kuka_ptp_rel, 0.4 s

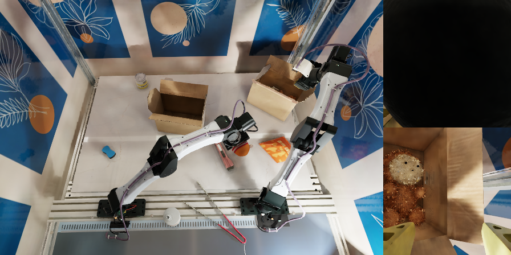R joints -28 127 139 -66 -24 -81, 507 -493 260, 66 12 -74, 68 -52 52, 58. L joints -63 143 136 -58 -4 -84, 274 -207 97, 25 -33 -91, 34 -85 40, 54. Camera -169 -5 998, 50 0 -87, -1 -100 -1

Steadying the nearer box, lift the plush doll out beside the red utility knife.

R: PTP_REL {A1 0.07, A2 0.08, A3 0.19, A4 -0.09, A5 0.04, A6 0.06}
R: GRIP(59.2)
L: PTP_REL {A1 0.23, A2 7.01, A3 5.45, A4 2.91, A5 -0.05, A6 -2.06}
L: GRIP(48.3)
